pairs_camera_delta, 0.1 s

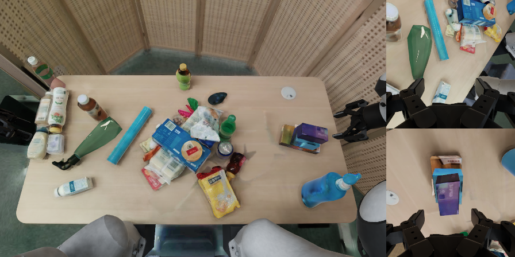R 513 -9 746, -34 24 91, -28 90 -34, 73. L -503 5 634, 57 39 72, 59 41 -69, 79. Camera 907, 0 -36 -93

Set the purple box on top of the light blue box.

R: position x=+1 y=+1 z=+3 rotation rx=-0.2 ry=+0.1 rz=+0.1 grip=+1 | L: position x=+0 y=+0 z=+0 grip=+1
